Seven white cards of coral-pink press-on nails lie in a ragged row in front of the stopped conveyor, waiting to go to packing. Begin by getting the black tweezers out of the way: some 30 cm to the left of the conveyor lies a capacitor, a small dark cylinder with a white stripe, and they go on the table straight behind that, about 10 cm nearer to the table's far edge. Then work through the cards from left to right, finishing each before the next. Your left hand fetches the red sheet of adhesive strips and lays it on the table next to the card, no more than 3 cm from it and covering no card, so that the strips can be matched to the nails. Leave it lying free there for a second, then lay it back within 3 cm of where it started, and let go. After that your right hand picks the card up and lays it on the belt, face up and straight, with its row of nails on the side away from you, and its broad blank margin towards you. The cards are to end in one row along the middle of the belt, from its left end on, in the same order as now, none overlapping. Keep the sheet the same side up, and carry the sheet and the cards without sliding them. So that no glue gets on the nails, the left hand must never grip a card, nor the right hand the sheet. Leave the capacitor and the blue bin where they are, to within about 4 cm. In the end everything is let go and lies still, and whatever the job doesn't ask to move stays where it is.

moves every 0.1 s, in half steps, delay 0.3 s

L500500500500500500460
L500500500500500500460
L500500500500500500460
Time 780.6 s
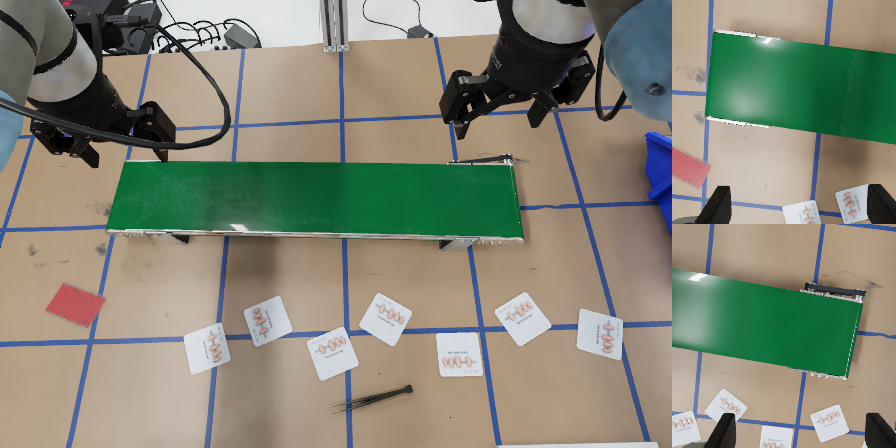C566 R542620326501600506599498515087 L423630325492600506599507511087

hold
L500500500500500500460
L500500500500500500470
L500500500500500500481
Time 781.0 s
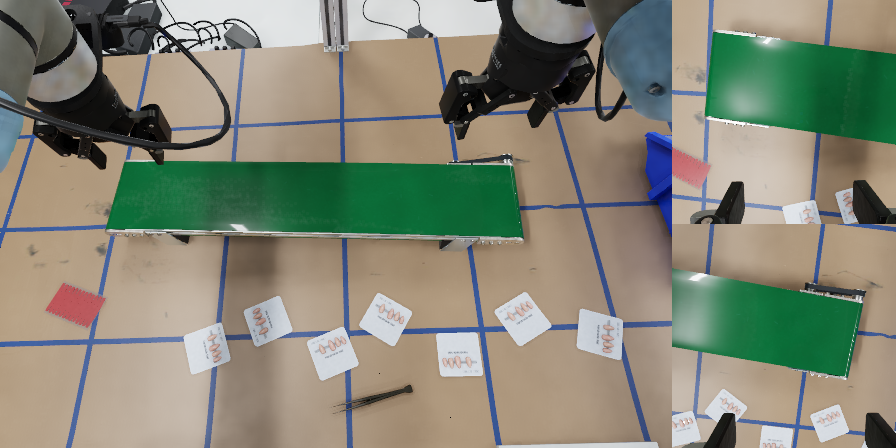C566 R542620326501600506599498515087 L423630325492600506599507511066

L500500500500500500481
L516508498500506500494
L558536494498520500500
L622574482496544498500
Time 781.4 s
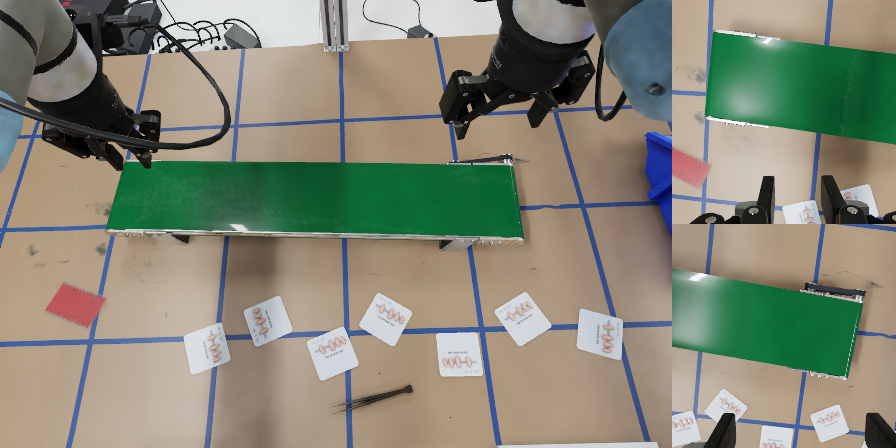C566 R542620326501600506599498515087 L423630325492600506599507511031

L694620455494570498500
L672608457496564498500
L720638423494582498500
L668606435496564498500
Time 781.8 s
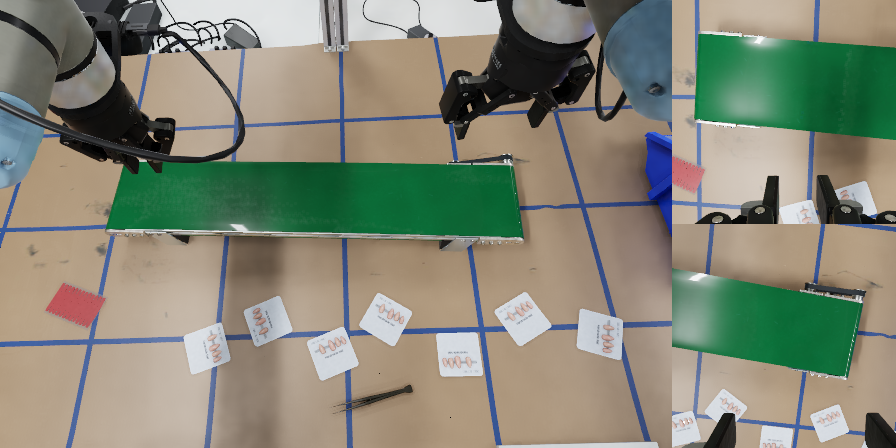C566 R542620326501600506599498515087 L432635324493600506600507500028

L714638391494584498500
L664606407496564498500
L704640355494586498500
L654608381496566500500
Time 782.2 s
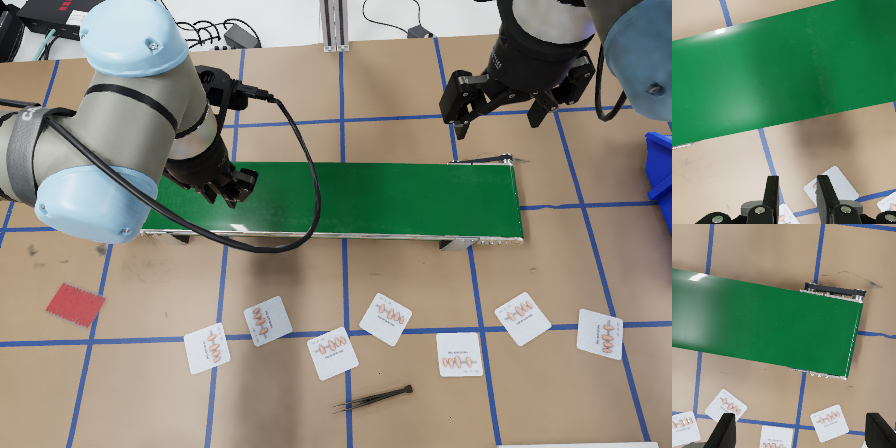C566 R542620326501600506599498515087 L453648317496600505596506473028

L683636325494586500500
L638604360494566500500
L653628307494584500500
L611596348496564500500
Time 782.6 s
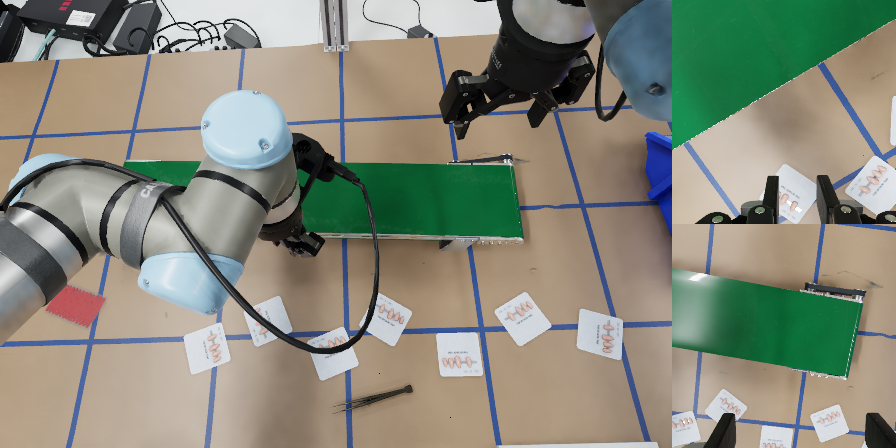C566 R542620326501600506599498515087 L477664301498600504581504441028

L615612306494578500500
L605616286494582500500
L579592326496566500500
L565586330496562500500
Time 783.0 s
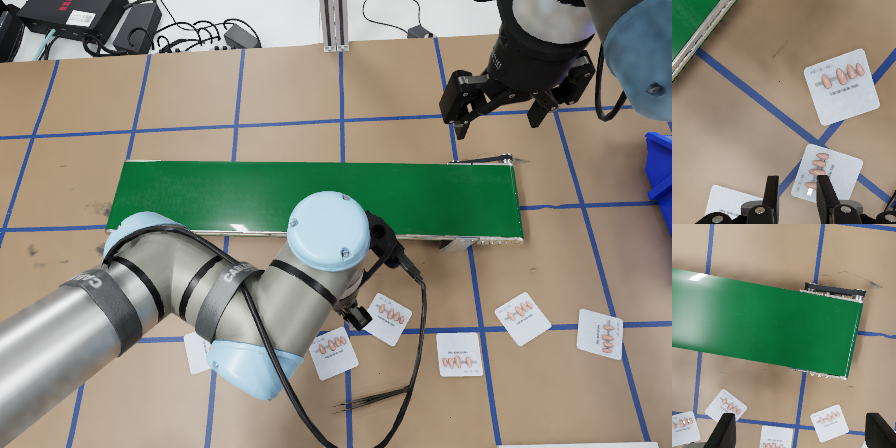C566 R542620326501600506599498515087 L493677283499600503562503421028

L544566366496548500500
L528546406498534500500
L516528440498520500500
L508516468498512500500
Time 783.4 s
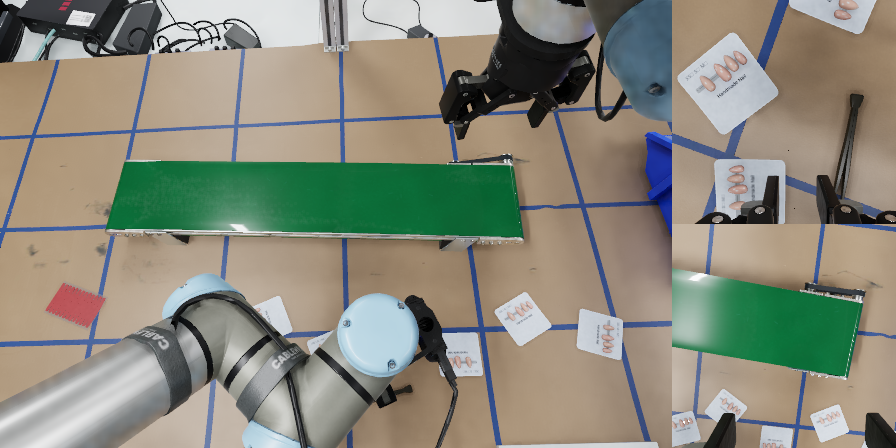C566 R542620326501600506599498515087 L504688261499600501536501407028

L504508484
L502504492
L500502496
hold
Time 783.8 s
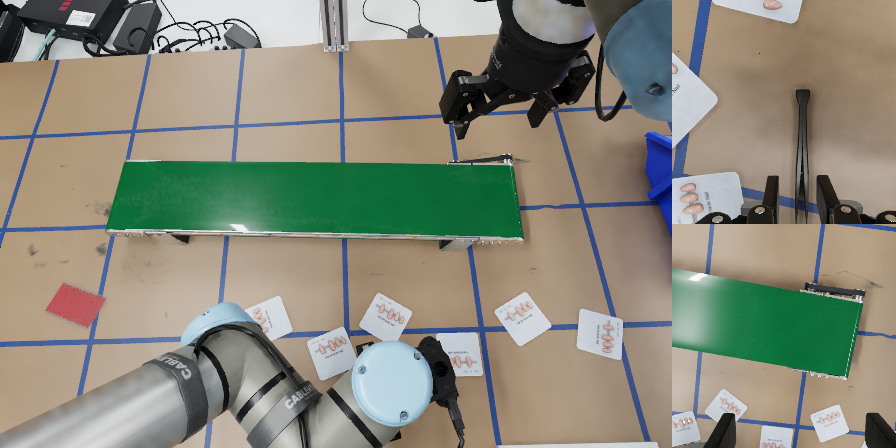C566 R542620326501600506599498515087 L506693253500600500526500403028

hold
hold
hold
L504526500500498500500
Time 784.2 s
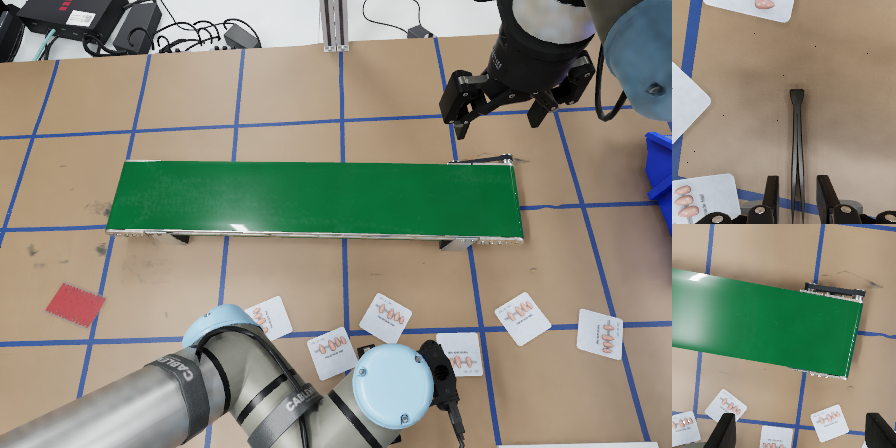C566 R542620326501600506599498515087 L506693252499600500525500403028

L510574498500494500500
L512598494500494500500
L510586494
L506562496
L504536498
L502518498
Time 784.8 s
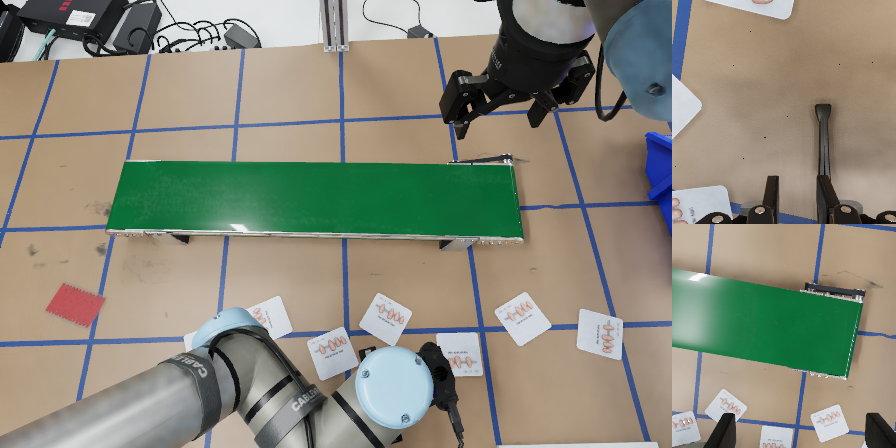C566 R542620326501600506599498515087 L507701251500600500526500403028

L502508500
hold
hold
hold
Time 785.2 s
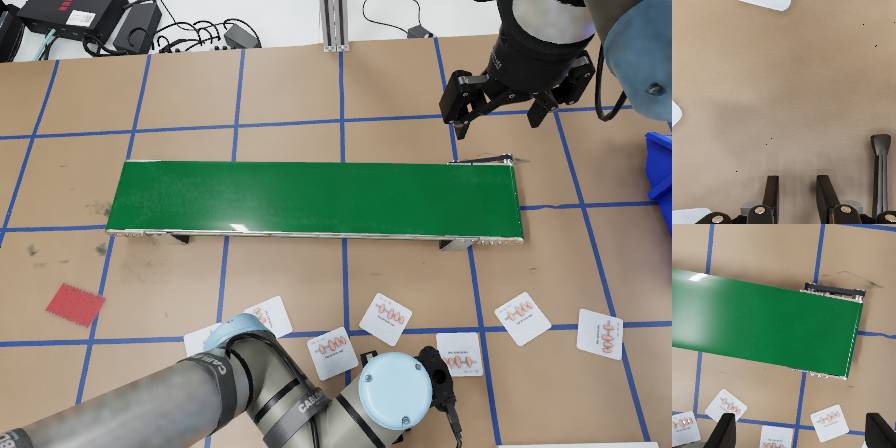C566 R542620326501600506599498515087 L508705251500600500527500404028

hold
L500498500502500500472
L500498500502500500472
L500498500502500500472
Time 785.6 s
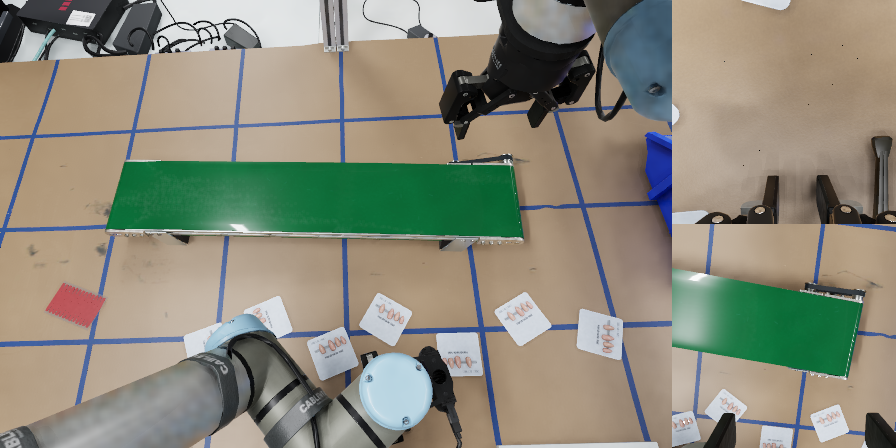C566 R542620326501600506599498515087 L508706251499600500527500404028

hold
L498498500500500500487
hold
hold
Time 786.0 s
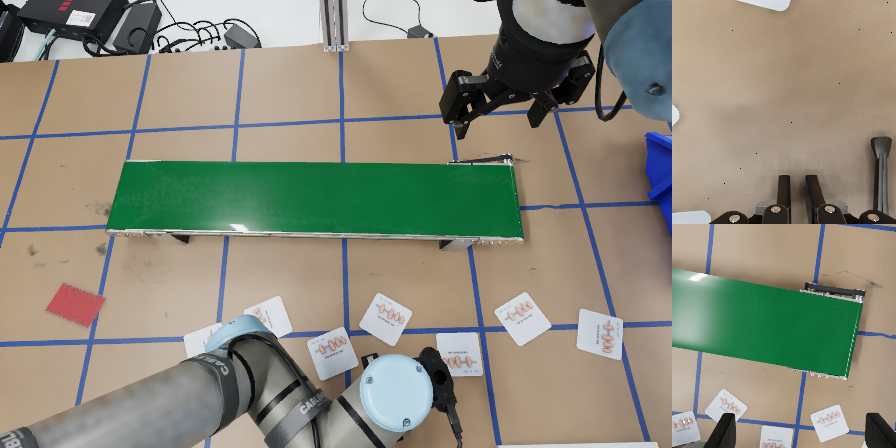C566 R542620326501600506599498515087 L508706251499600500527500404006

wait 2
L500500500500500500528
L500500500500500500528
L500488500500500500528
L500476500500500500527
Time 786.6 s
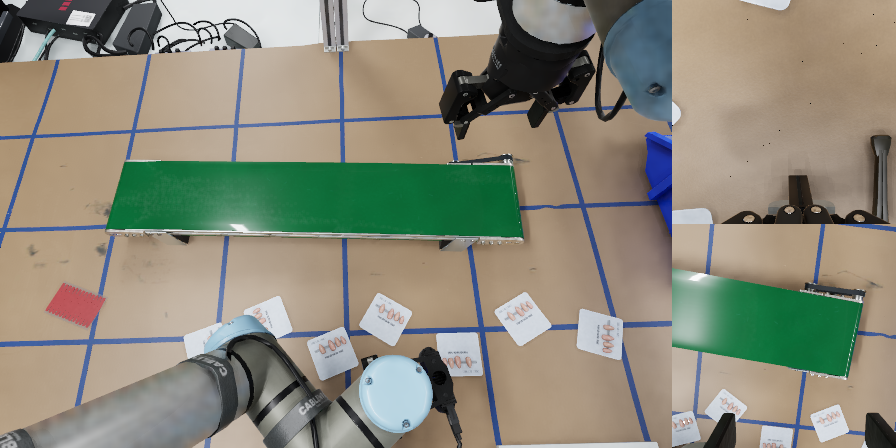C566 R542620326501600506599498515087 L508705251499600500527500404000

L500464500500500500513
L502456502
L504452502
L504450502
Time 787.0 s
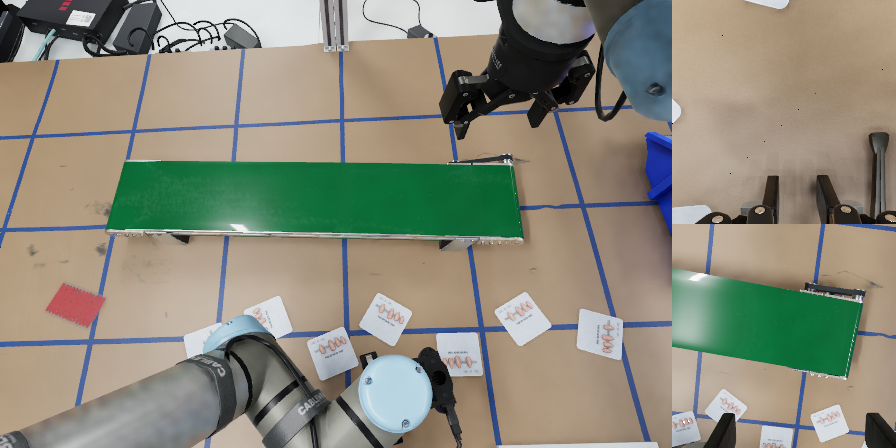C566 R542620326501600506599498515087 L507704251499600500527500404028

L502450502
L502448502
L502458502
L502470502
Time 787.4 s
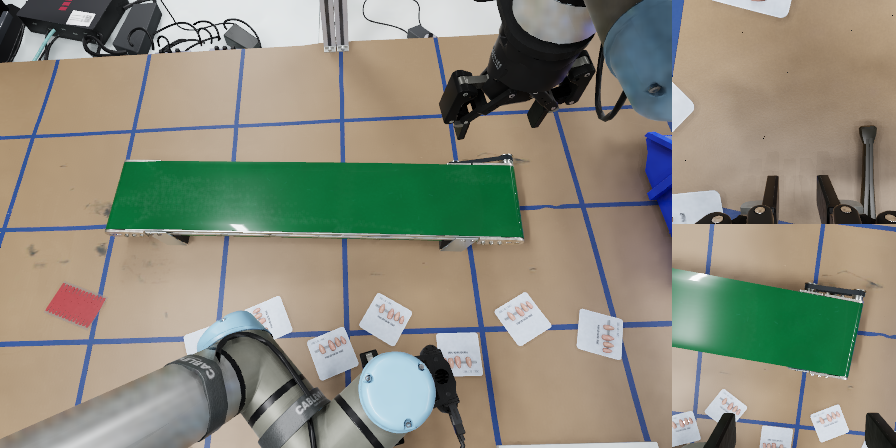C566 R542620326501600506599498515087 L507699251499600500527500404028

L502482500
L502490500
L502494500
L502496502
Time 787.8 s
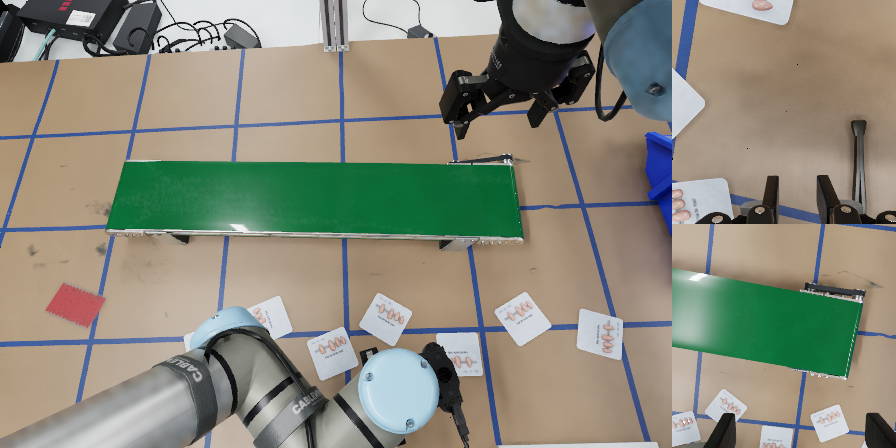C566 R542620326501600506599498515087 L507694251499600500527500404028

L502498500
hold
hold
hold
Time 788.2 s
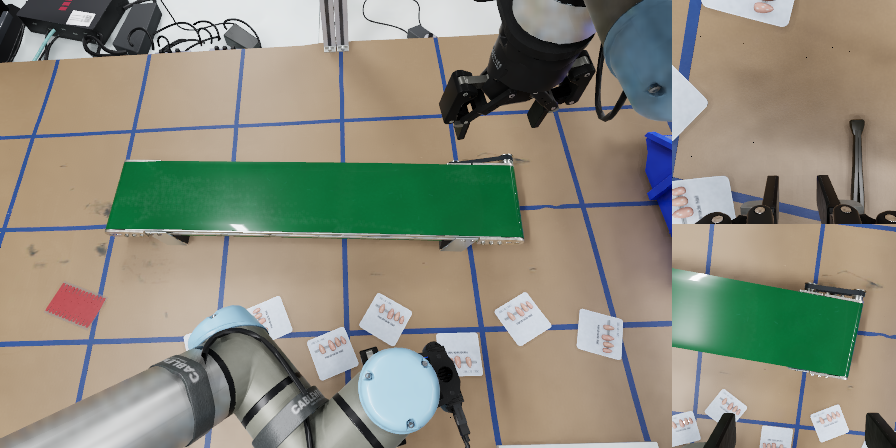C566 R542620326501600506599498515087 L507693251499600500527500404028

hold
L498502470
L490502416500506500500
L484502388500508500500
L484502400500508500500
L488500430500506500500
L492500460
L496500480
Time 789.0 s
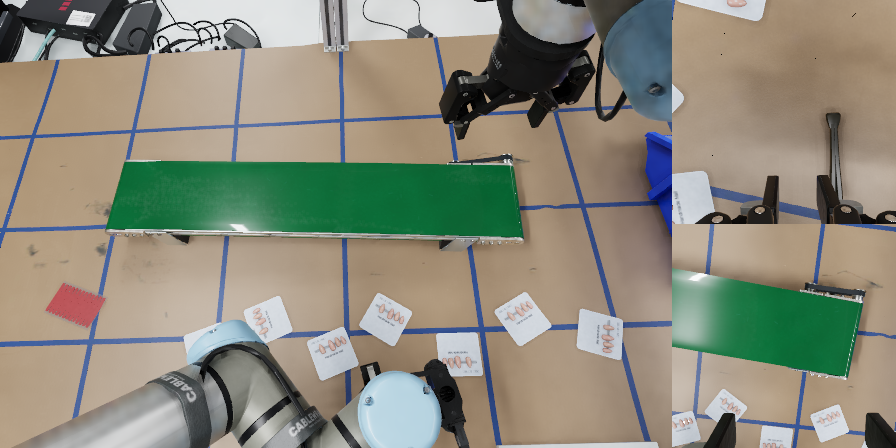C566 R542620326501600506599498515087 L507693242500600500525500403028

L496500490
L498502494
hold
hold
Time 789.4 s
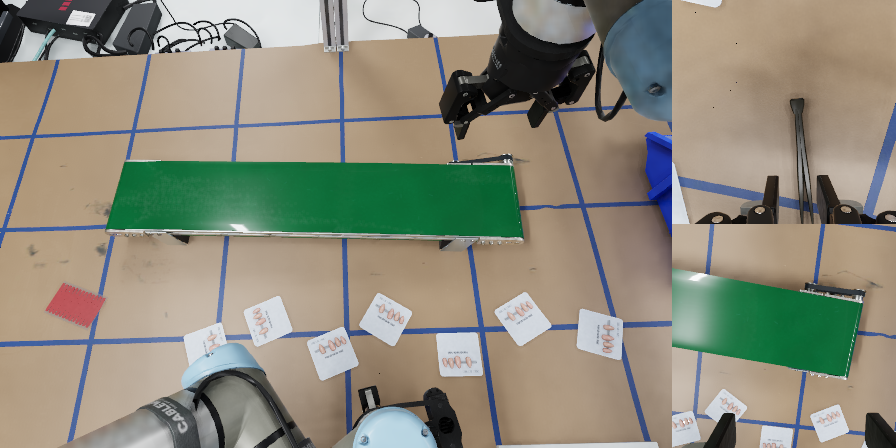C566 R542620326501600506599498515087 L506693237500600500523500403028

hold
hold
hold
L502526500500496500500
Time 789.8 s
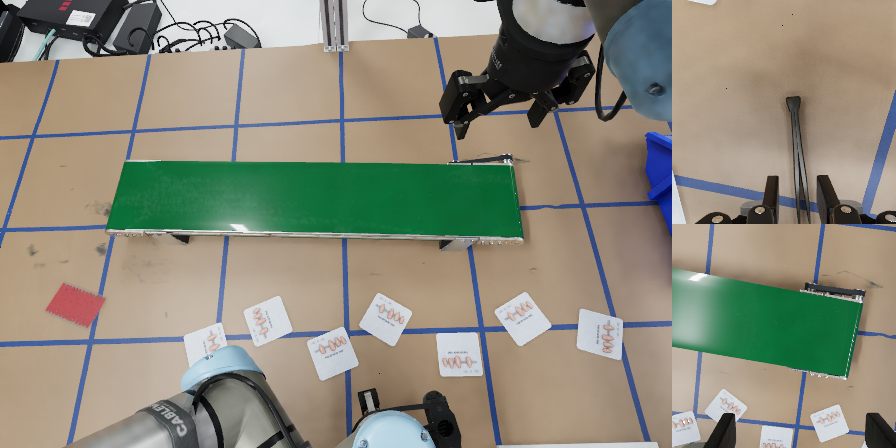C566 R542620326501600506599498515087 L506693237500600500523500403028

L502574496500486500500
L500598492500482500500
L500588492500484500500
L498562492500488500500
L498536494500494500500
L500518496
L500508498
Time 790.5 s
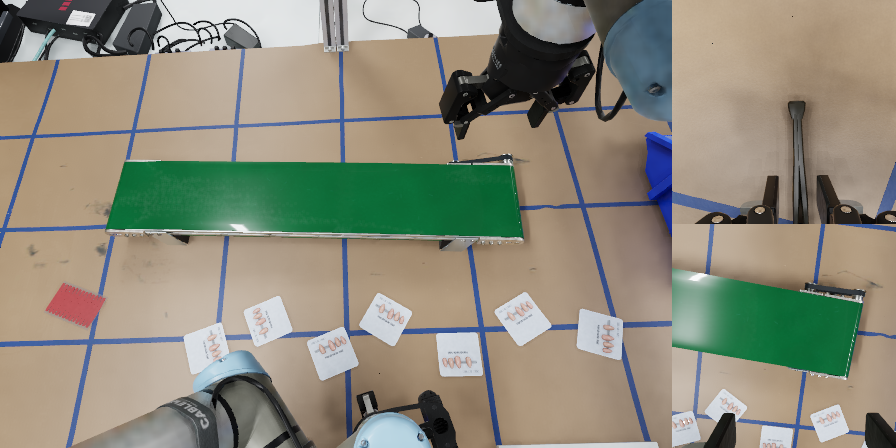C566 R542620326501600506599498515087 L506703236500600500530500405028

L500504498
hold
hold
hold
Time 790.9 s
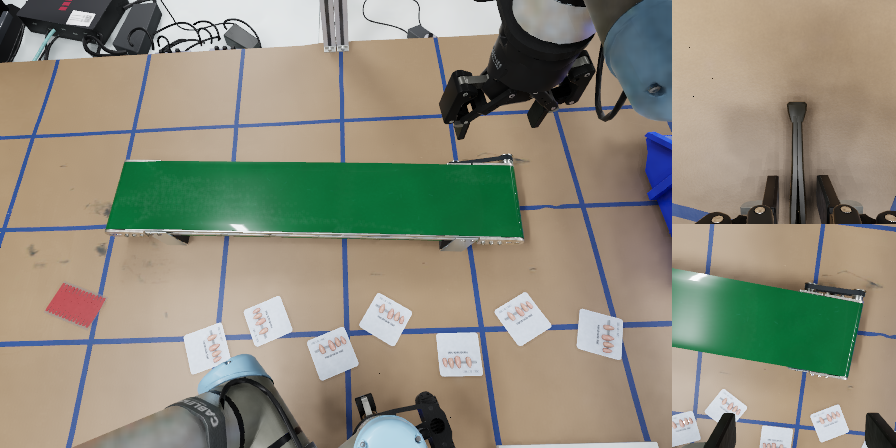C566 R542620326501600506599498515087 L506705236500600500531501405028

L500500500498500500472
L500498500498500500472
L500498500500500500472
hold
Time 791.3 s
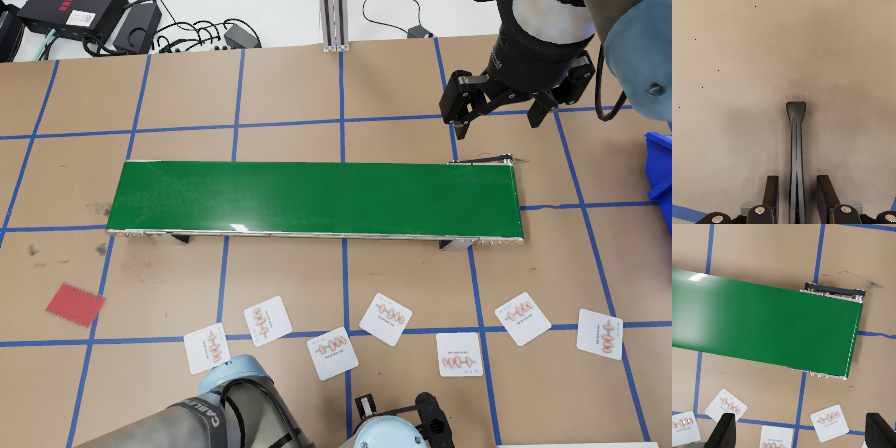C566 R542620326501600506599498515087 L506706235500600500531501405028

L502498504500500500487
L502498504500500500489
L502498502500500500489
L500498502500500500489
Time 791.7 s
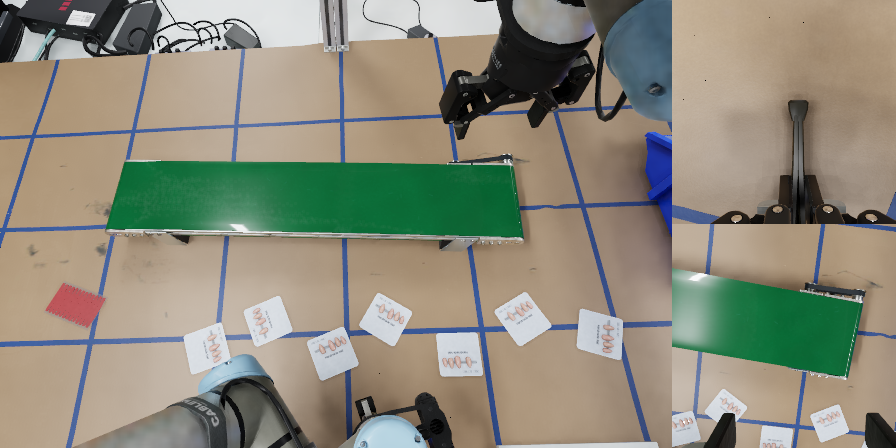C566 R542620326501600506599498515087 L506706235500600500531500405011

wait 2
L502486502
L506446504
L508396504
L504348502
L498326498
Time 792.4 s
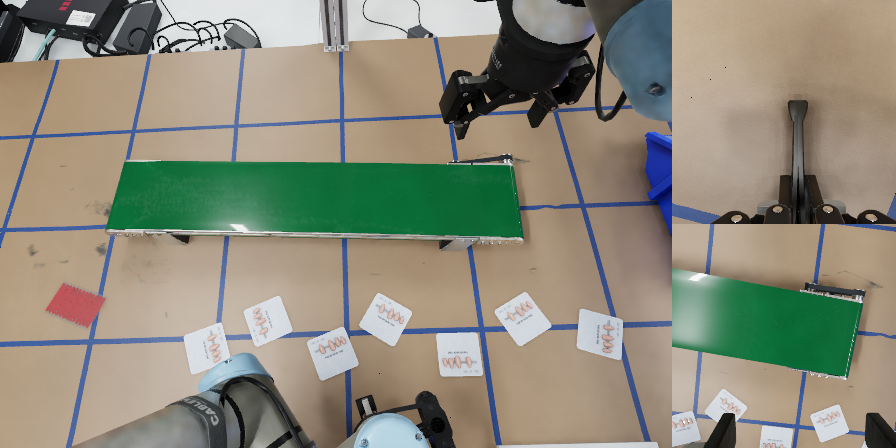C566 R542620326501600506599498515087 L506704236500600500531500405011

L494342494
L492386492
L494430494
L496462496
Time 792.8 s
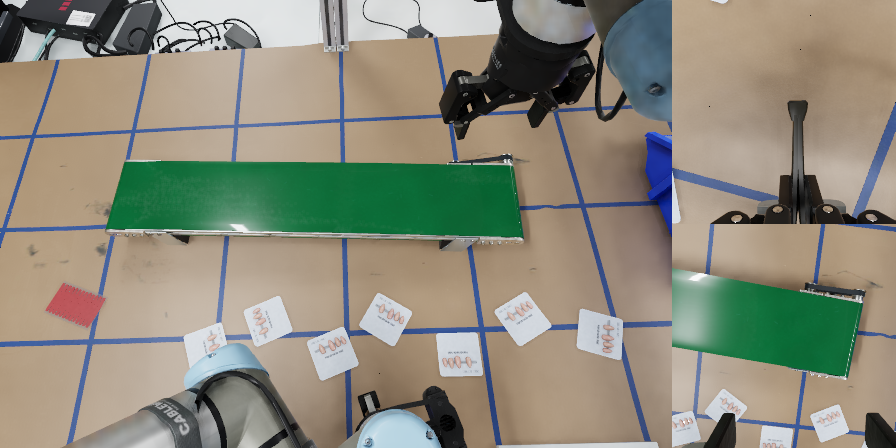C566 R542620326501600506599498515087 L507687236500600500531500405011

L498482496
L500492498
hold
hold
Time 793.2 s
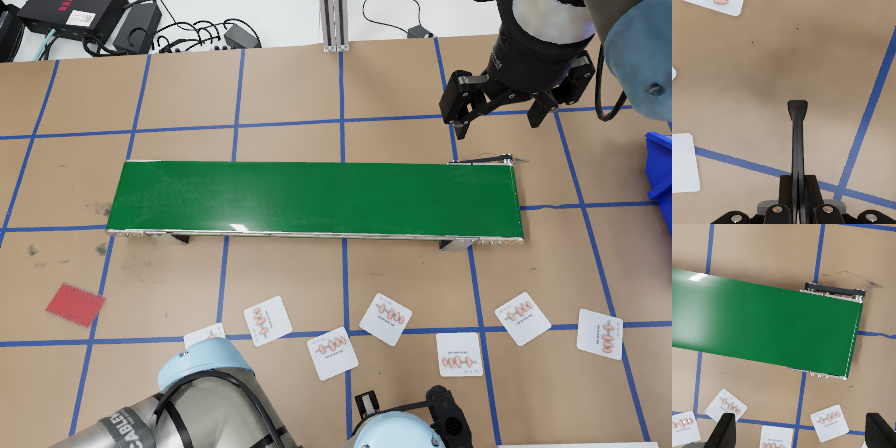C566 R542620326501600506599498515087 L506679236500600500531500405011

hold
L500502504
L500500522
L498500548
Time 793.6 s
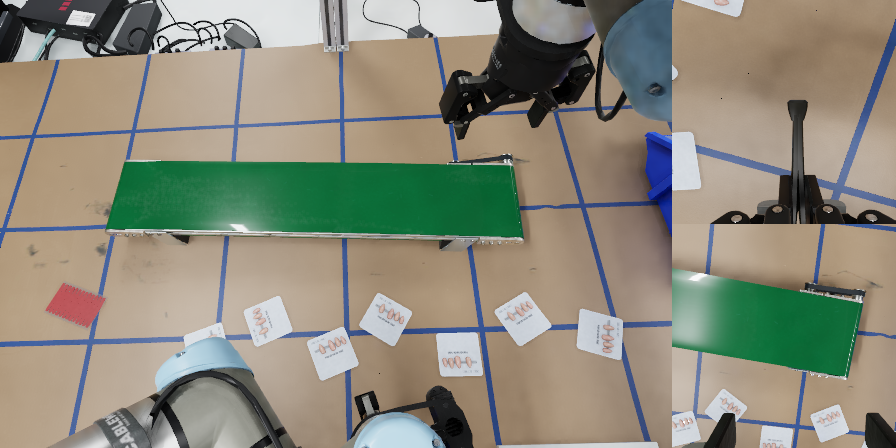C566 R542620326501600506599498515087 L506678236500600500531500405011

L494498584500502500490
L488498620500504500490
L479498656500506500490
L465498690498508500490
L447498722498508498490
L423498750498510498490
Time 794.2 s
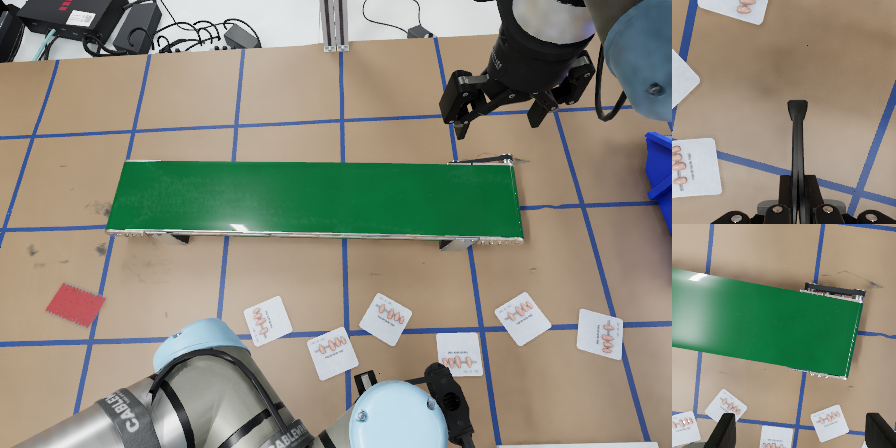C566 R542620326501600506599498515087 L506677244500600500530500405011

L433500698498508498490
L409500714498508500490
L381502730500508500490
L399502684500506500490
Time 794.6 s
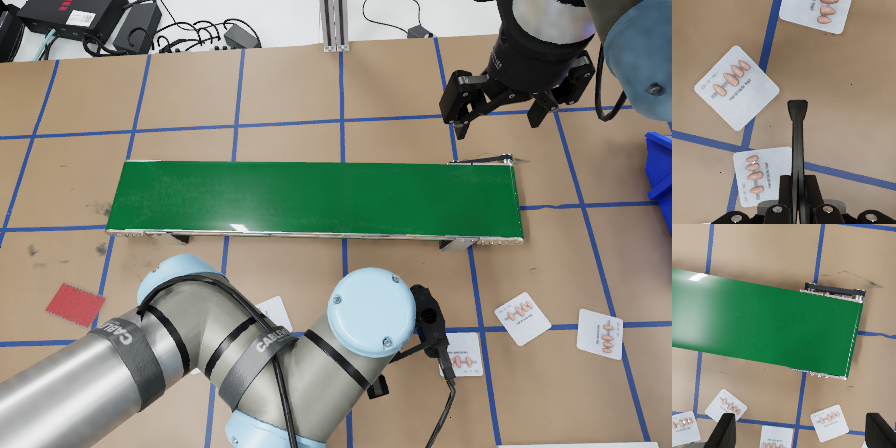C566 R542620326501600506599498515087 L500676269500600499527499404011

L363504710500508500490
L325506727500508500490
L351506683500508500490
L309506701500508498490
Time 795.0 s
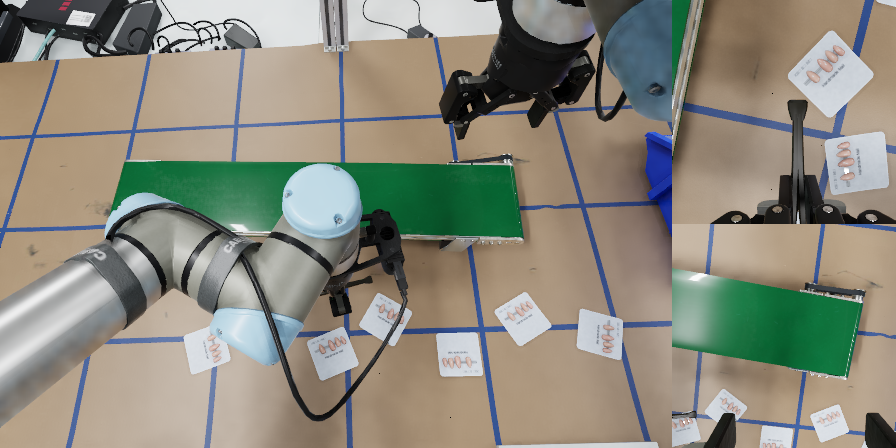C566 R542620326501600506599498515087 L489676295500600499524499403011

L352506644498506498490
L305508663498508498490
L253510675500510500490
L290510641500508500490
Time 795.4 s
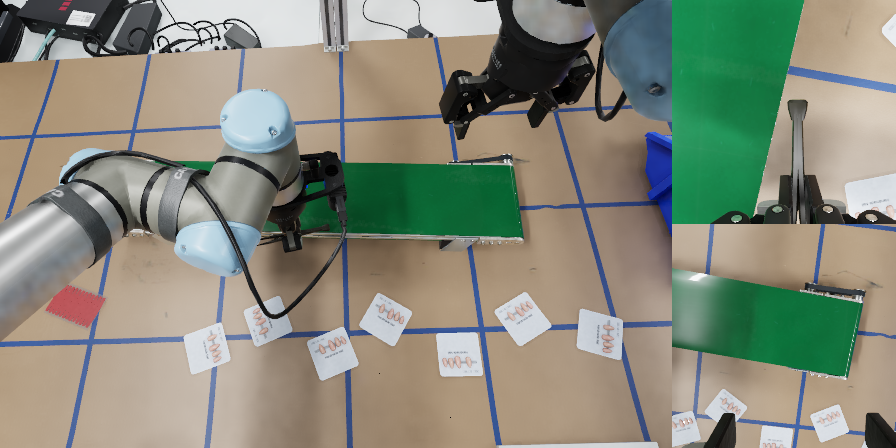C566 R542620326501600506599498515087 L470677319501600499520499402011

L240512647500508500490
L304510603500506500490
L254514607500508500490
L310512577
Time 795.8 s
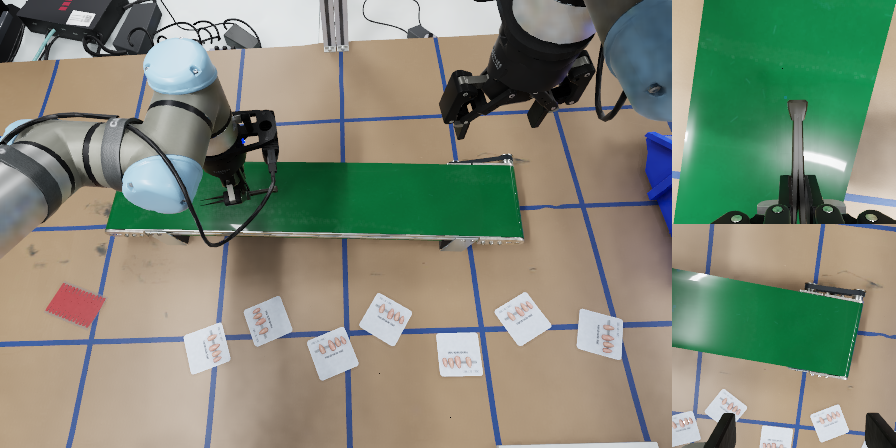C566 R542620326501600506599498515087 L446677338501600499517499401011

L254514581500508500490
L204518575500508500490
L252514557500506500490
L214518545500508500490
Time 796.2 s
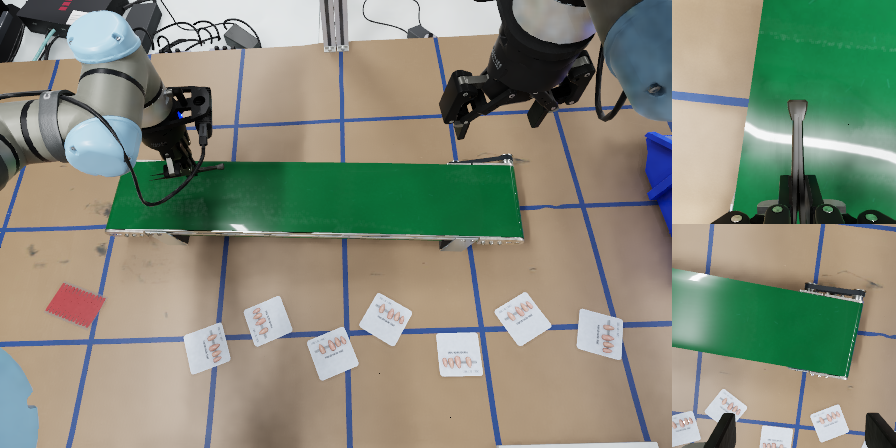C566 R542620326501600506599498515087 L419678351501600499514499401011

L288514527
L252516515500506500490
L222518499500508500490
L272516495
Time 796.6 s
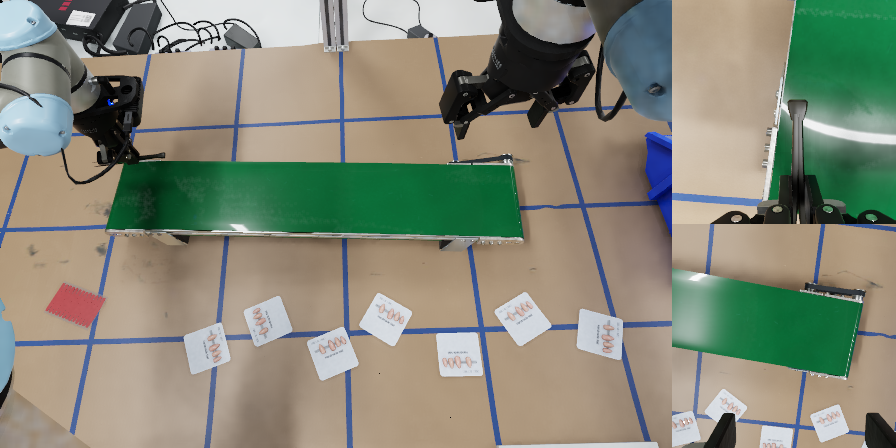C566 R542620326501600506599498515087 L388680359501600500511500401011

L250518481500506500490
L246518467500506500490
L300516469
L296516459
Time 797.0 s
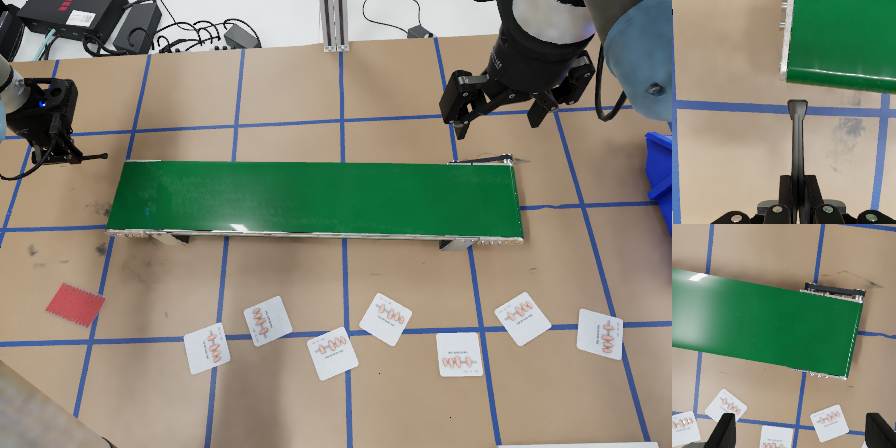C566 R542620326501600506599498515087 L355681360500600500507500400011

L306516451500504500490
L316516447
L338516449500504500490
L376512458
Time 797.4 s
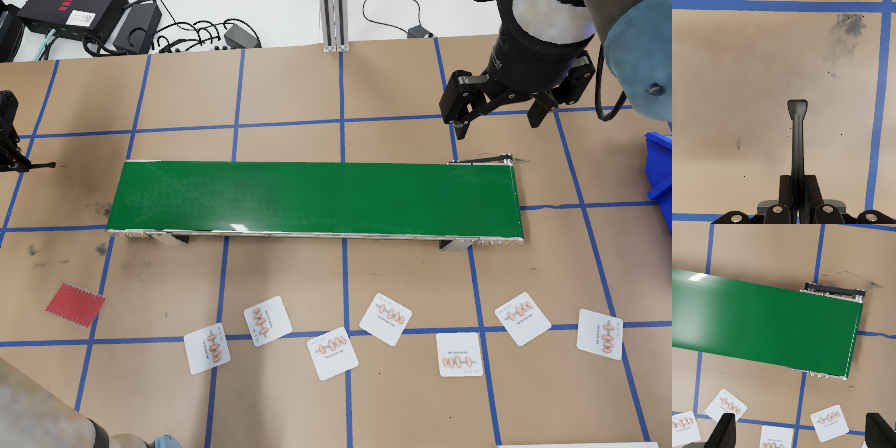C566 R542620326501600506599498515087 L329683356500600500505500400011

L418510472
L452508482
L474506490
L488506494
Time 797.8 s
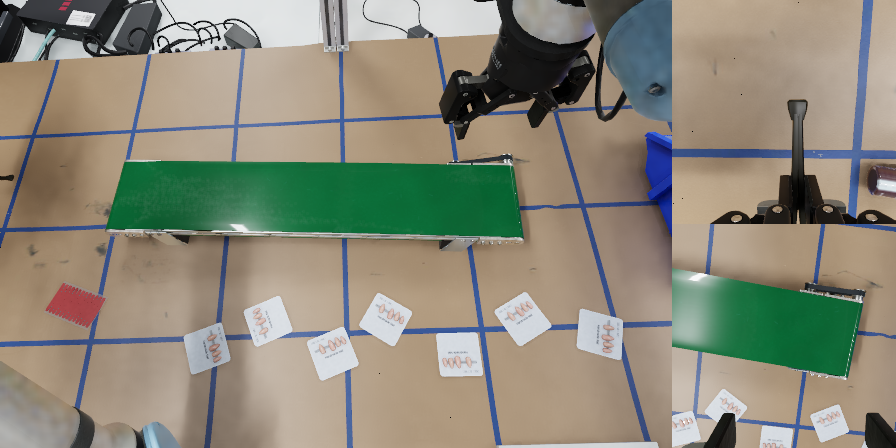C566 R542620326501600506599498515087 L312684351500600500504500400011

L494506496
L496504498
L498504498
hold
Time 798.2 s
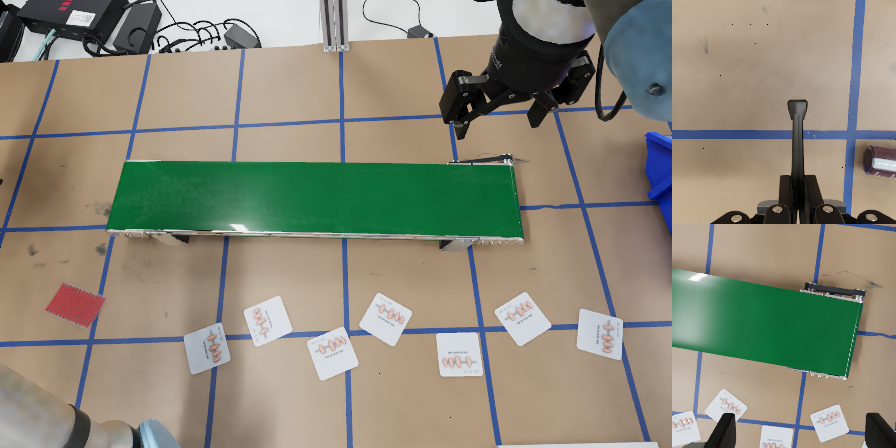C566 R542620326501600506599498515087 L308684350500600500504500400011

hold
hold
L498542502
L498620502
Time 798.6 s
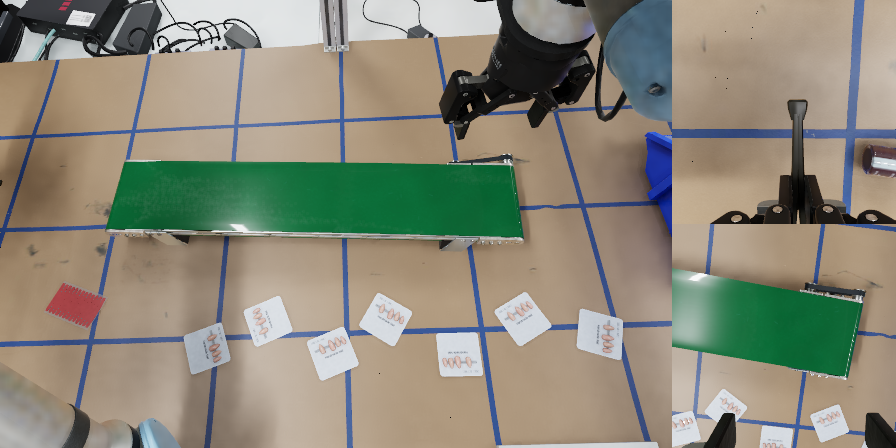C566 R542620326501600506599498515087 L308685349500600500504500400011

L502658500
L502640498
L504600498
L504556498
L504528500
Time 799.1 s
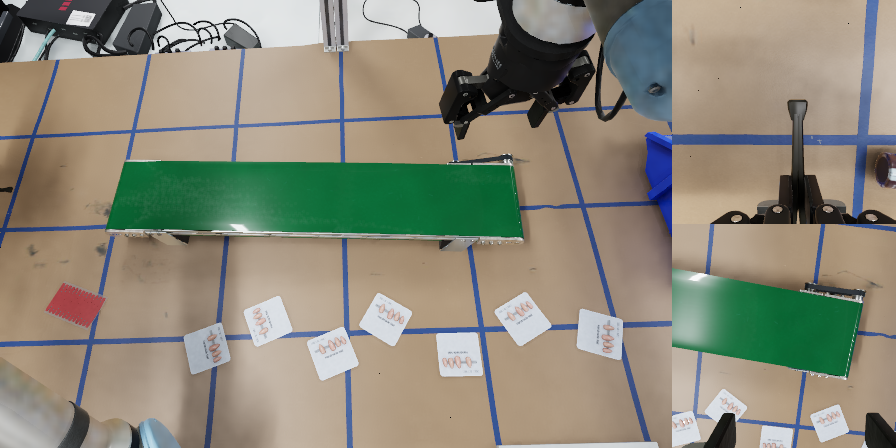C566 R542620326501600506599498515087 L307698350500600500504500400011

L504510500
hold
L502492500
L500490500
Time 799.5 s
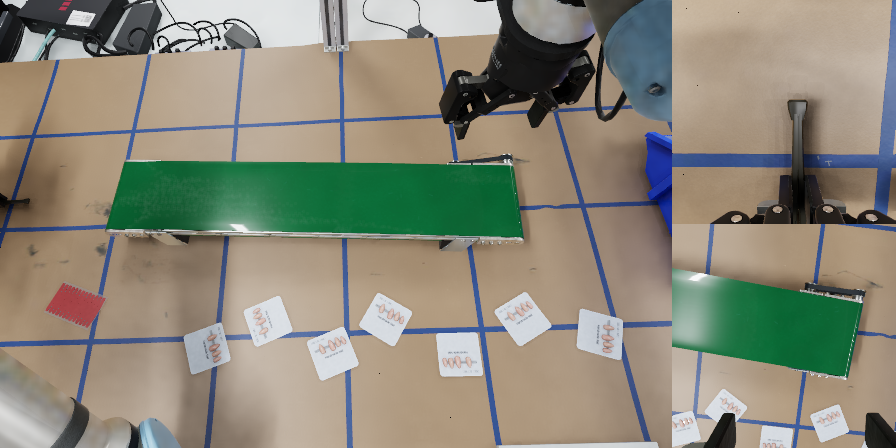C566 R542620326501600506599498515087 L307705349500600500504500400011

L500490500
L500490500
L498490502
L496492502
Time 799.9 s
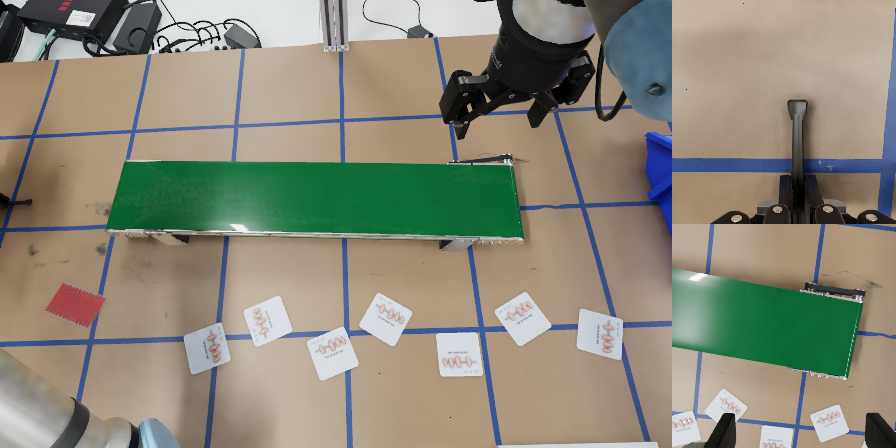C566 R542620326501600506599498515087 L308706349500600500504500400011

L496496502
hold
hold
L498502500500502500540
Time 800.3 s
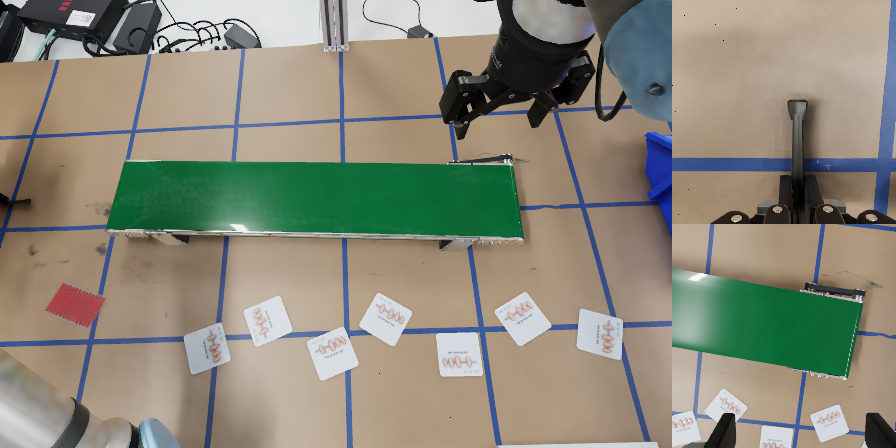C566 R542620326501600506599498515087 L308705349500600500504500400011

L498502500500502500540
L500490500500500500540
L500478498500500500540
L500466498500500500540
